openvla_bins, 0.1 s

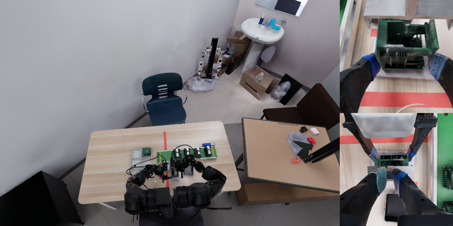R 39 405 1271, -45 53 72, -4 -82 57, 7. L 24 450 1335, 88 23 41, 4 82 -57, 57. Camera 1396, -3 -57 -82

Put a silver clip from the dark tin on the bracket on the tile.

128 127 128 129 128 128 0 128 128 128 128 128 128 43
